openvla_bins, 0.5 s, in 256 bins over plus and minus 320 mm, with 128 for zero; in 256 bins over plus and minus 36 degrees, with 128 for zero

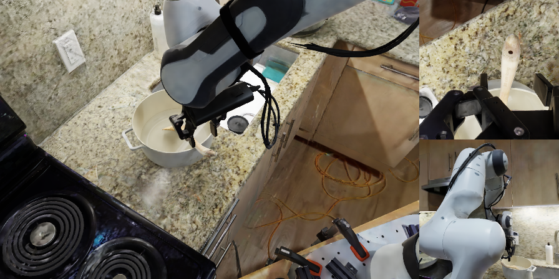R -15 -5 748, 8 69 72, -85 42 -30, 54. Camera 939, 0 -60 -80

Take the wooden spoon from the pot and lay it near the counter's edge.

128 133 135 128 128 128 171
